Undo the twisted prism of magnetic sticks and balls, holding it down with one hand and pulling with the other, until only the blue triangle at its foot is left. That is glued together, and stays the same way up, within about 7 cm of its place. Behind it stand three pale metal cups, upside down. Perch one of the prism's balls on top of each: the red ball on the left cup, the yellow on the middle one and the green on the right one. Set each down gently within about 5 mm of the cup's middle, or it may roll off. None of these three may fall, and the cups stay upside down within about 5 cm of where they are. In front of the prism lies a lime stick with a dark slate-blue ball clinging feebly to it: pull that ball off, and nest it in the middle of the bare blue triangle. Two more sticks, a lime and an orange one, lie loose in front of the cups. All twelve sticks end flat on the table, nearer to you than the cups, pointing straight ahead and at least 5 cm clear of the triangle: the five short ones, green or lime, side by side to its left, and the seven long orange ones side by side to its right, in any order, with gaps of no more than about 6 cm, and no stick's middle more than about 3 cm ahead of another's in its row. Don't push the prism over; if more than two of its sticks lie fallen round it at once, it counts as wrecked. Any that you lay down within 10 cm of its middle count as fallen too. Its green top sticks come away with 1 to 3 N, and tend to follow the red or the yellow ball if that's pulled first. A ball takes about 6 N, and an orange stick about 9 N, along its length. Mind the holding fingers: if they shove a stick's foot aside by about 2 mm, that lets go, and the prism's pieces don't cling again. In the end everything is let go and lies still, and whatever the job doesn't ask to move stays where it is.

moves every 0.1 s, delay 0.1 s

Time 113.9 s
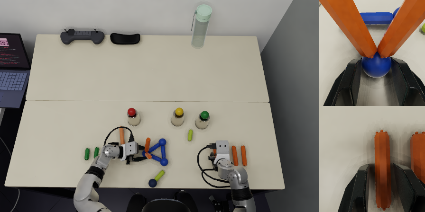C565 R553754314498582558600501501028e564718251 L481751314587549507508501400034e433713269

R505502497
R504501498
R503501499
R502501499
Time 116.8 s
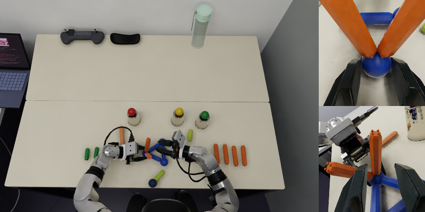C565 R491734318406520528535542584032e553722266 L481751314587549507508501400034e433713269

R495494500502498502500
R495494500502498502500
R496494500
R497494501
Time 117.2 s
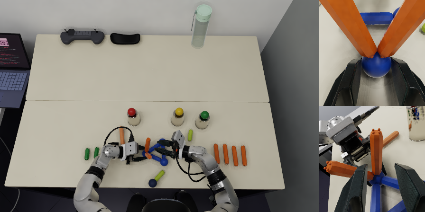C565 R491734318406520527533541585032e552722266 L481751314587549507508501400034e433713269

R498496501
R499498500
hold
hold
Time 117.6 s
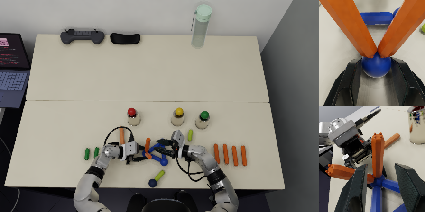C565 R490733318406519527532540586032e552722266 L481751314587549507508501400034e433713269

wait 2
R487502503
R475504505
R473506507
R479508506
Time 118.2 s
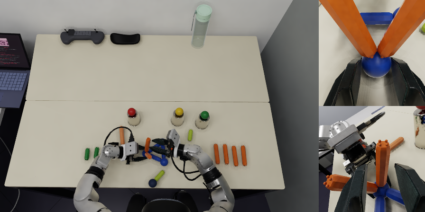C565 R484733319405517526531540586032e549722268 L481751314587549507508501400034e433713269

R489506505
R494503503
R499502502
hold
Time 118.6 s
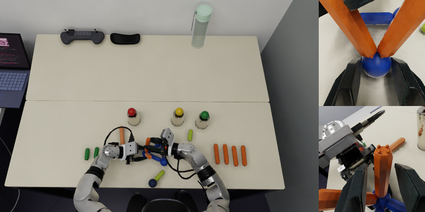C565 R480735321405518527532540586032e545723270 L481751314587549507508501400034e433713269

hold
hold
hold
R500500500501500500468
R500500500500500500468
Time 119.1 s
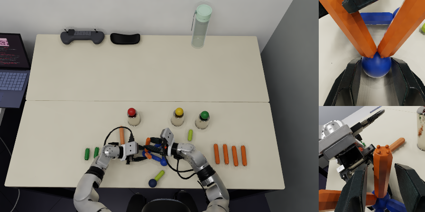C565 R480735321405518527532540586026e545723271 L481751314587549507508501400034e433713269

R500500500500500500482
R500500500500500500485
R500500500500500500485
R500500500500500500485
R500499500
R500497501
R501496502
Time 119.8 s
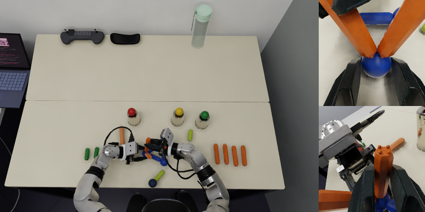C565 R480735321405519527532540586016e545723271 L481751314587549507508501400034e433713269

R501494502
R502492503
R502490504
R503487505
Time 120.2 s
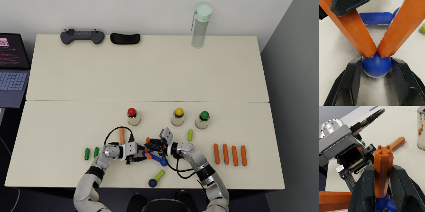C565 R480735321406521526532540586016e545722271 L481751314587549507507501400034e433713269

R503485507502501502490
R503481508502501503490
R503478509503501504490
R503476509504501504490
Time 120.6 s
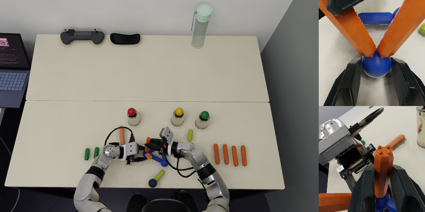C565 R481735321406523525533542585016e545722272 L482751313587548506507501400034e433713269

R503475510505501504490
R502473511505501504490
R502485505
R503492502
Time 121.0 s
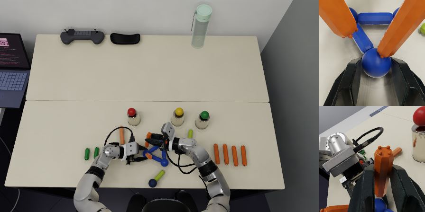C565 R481728324406519527532539586016e546720274 L481751314587549506507501400034e433713269

R502494501
R501496501
R501497501
R501497501
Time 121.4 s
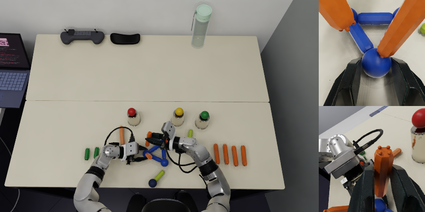C565 R482727324406519527533539586016e546719275 L481751314587549506507501400034e433713269

R501497501
R501498501
R500499500
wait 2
R519501498497510494508
R537502496494519487500
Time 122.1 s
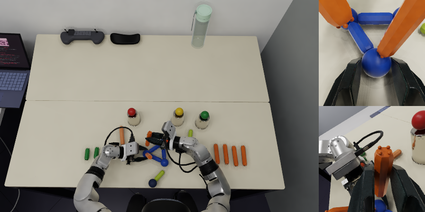C565 R482726325406520529534540585016e547719274 L481751314587549506507501400034e433713269

R556504492492525482500
R563505491492526481500
R570510491491528480500
R571511491491528479500
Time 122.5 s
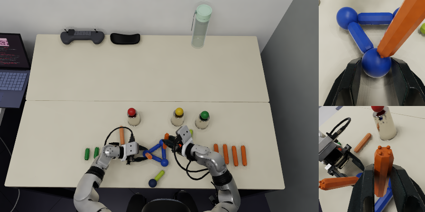C565 R502728323425541551565537566017e555720266 L481751314587549506507501400034e433713269

R571514491490528479500
R572516491490528479500
R569519491490529479500e523488480
R566520491490529479500e524485480
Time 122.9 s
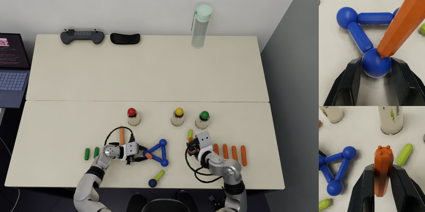C565 R524732320454561565589525539017e559720261 L481751314587549506507501400034e433713269

R551523493491528482500
R536526494491525485500
R522526495493517490500
R511525496495508495500
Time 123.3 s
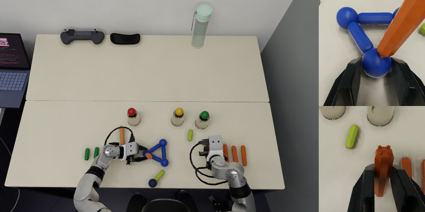C565 R542738318492574567600505507017e564717256 L481751314587549506507501400034e433713269

R506523497498503497500
R506522498499502497500
R505522498
R505522499
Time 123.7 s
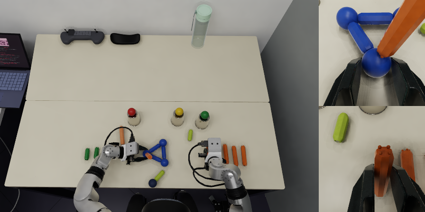C565 R544745317498576565600502501017e562719254 L481751314587549506507501400034e433713269

R505525497498501498500
R505526495497501498500
R504520495498501498500
R504515495498501498500
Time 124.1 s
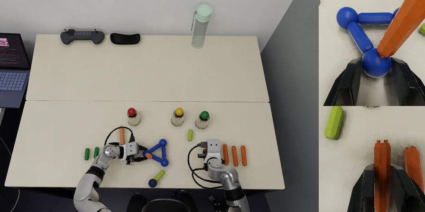C565 R544750317498575566600502500017e561721252 L481751314587549506507501400034e433713269

R503511495497500498514
R503509495497500498511
R503507496498501498506
R503505497
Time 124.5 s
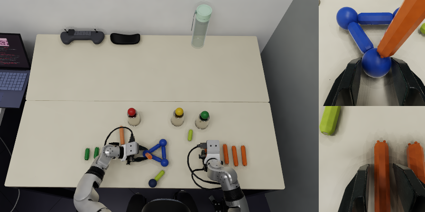C565 R544753317498576565600502500028e561721252 L481751314587549506507501400034e433713269

R503505497
R503504497
R502502498
R501501499
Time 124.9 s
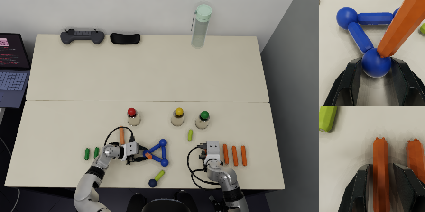C565 R545754317500576565600501500028e560722251 L481751314587549506507501400034e433713269

hold
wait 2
R500493499
R500486497
R498477496
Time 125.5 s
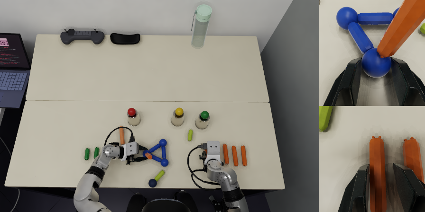C565 R546754316502577564600499498028e561721251 L481751314587549506507501400034e433713269

R498472497
R488472494509490504500
R478474490517482507500
R468477487523477507500
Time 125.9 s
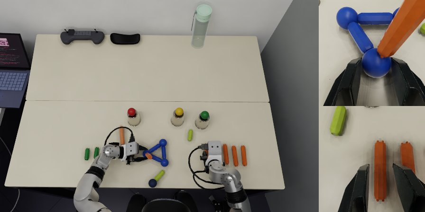C565 R543746313495574567600503504028e562720249 L481751314587549506507501400034e433713269

R462476490527477506500
R453479490528476506500
R448482488528476507500
R445484487527475507506
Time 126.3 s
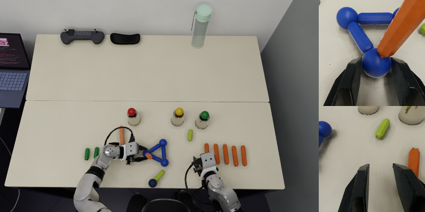C565 R530742309471553580595506531028e562720236 L481751314587549506507501400034e433713269

R443486485527475508506
R442489484526475508500
R442492483525475508500
R443494484524475507500
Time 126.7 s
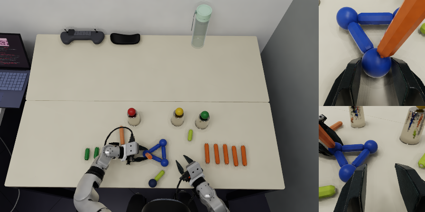C565 R512738305445523580583500556033e558722231 L481751314587549506507501400034e433713269

R444495485524475508500
R453497488521477507500
R461498492519480506500
R477500494511487503500
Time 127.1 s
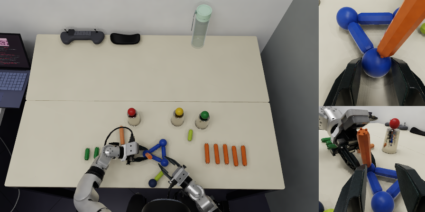C565 R496735304426500568567489573033e553727235 L481751314587549506507501400034e433713269

R489501495505493502500
R496501495
R497499497
R497498497
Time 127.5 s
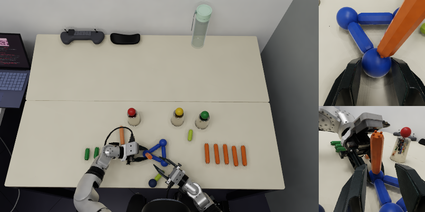C565 R491736303420492559560482578033e551728239 L481751314587549506507501400034e433713269

R497498497
R497498498
R498498499
R499498499
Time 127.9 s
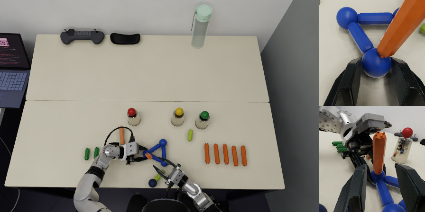C565 R491736303419491558559483579033e551728239 L481751314587549506507501400034e433713269

hold
hold
hold
hold
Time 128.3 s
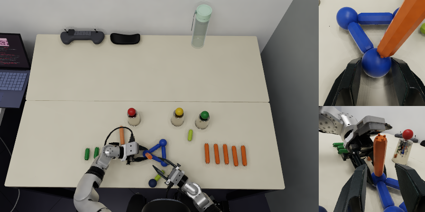C565 R490735302419491558559482579033e550729240 L481751314587549506507501400034e433713269

R490499508
R479498516
R477498517
R482503513
R490504507498501499500
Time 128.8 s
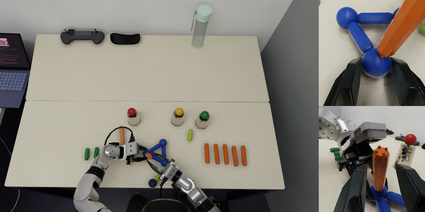C565 R484733307419490558559483579033e547730244 L481751314587549506507501400034e433713269

R494503505
R498502502499500499495
R499501502500500499495
hold
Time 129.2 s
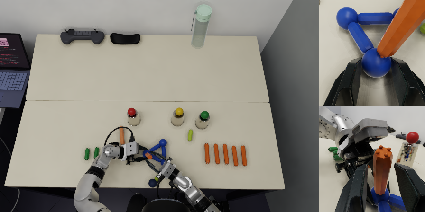C565 R482734308419491558559484579030e545731246 L481751314587549506507501400034e433713269

hold
hold
hold
R500501500500500500472
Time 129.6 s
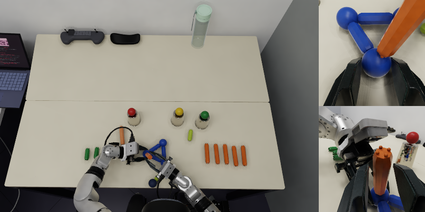C565 R482734308419491558559483579029e545731246 L481751314587549506507501400034e433713269

R500501500500500500472
R500500500500500500484
R500500500500500500484
R500500500500500500484
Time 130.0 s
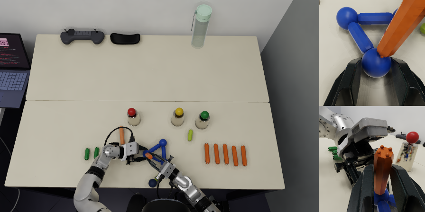C565 R482734309419491558559483579017e545731246 L481751313587549506507501400034e433713269

R500499500
R501497499
R501496498
R501494498
R502491497
R502489496
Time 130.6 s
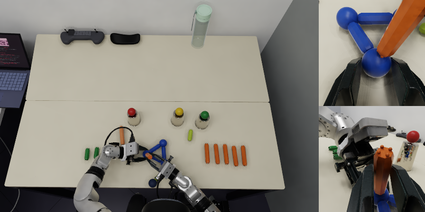C565 R482734308419493558559483579017e546731246 L481751313587549505506500400034e433713269

R503487496
R503485497502500503490 L500500503
R503482496503500503490 L499499504
R503479496503500504490 L498499505
